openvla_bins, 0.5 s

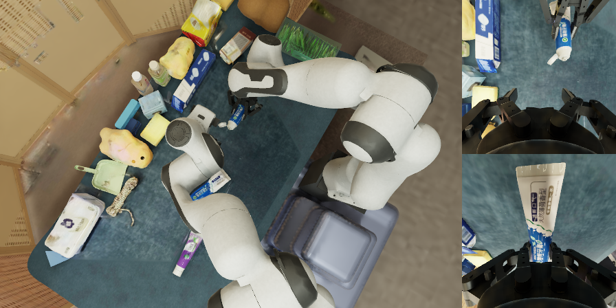R 30 -150 1226, -25 56 79, 87 50 -7, 30. L -95 -66 1159, 11 -5 99, 86 51 -7, 85. Camera 1283, 0 -15 -99

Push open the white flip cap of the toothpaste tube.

122 129 158 143 136 127 0 128 128 128 128 128 128 255
